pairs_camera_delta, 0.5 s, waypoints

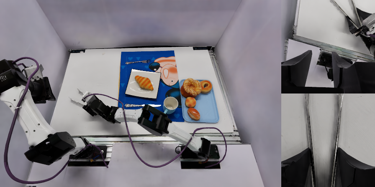R -314 79 963, -75 -28 60, 56 -75 35, 50. L -424 25 692, -9 8 99, 96 -25 10, 39. Camera 898, -2 -48 -88

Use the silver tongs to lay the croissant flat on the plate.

R: position x=-1 y=-5 z=+0 rotation rx=+1.2 ry=-1.3 rz=+1.8 grip=+35 | L: position x=+0 y=+0 z=+0 grip=+1
